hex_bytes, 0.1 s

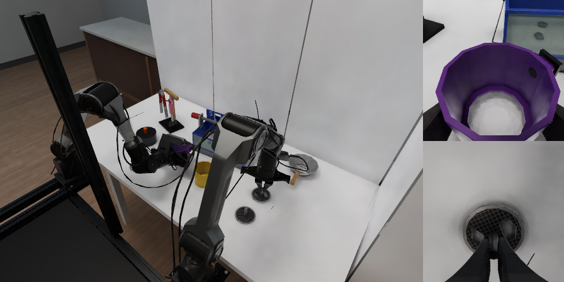R 182 722 632, 0 100 4, 96 1 -27, 9. L -128 716 807, 41 47 78, 89 -1 -46, 78. Camera 764, 0 63 78, 100 0 0

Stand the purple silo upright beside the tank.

7FA7FD807800800800A7D800800800800800800A29
